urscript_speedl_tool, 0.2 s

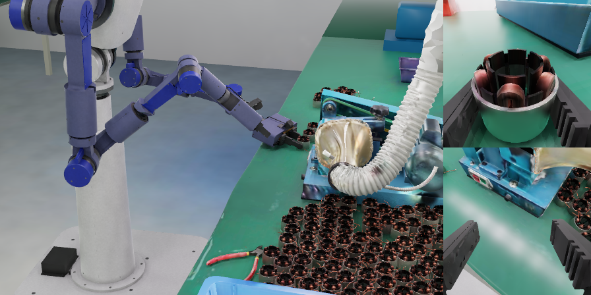R 106 638 1574, 66 70 26, 36 0 -93, 50. L 264 825 1917, 80 21 -56, -58 0 -82, 39. Base. Camera 842, 0 40 92, 100 0 0

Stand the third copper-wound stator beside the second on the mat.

speedl(in_tool([0.000, 0.000, 0.000, 0.00, 0.00, 0.00]), a=5) # right
rq_move(99) # right
speedl(in_tool([-0.001, -0.002, 0.003, 0.00, 0.00, 0.00]), a=5) # left
rq_move(255) # left
set_base([0.000, 0.000, 0.00])
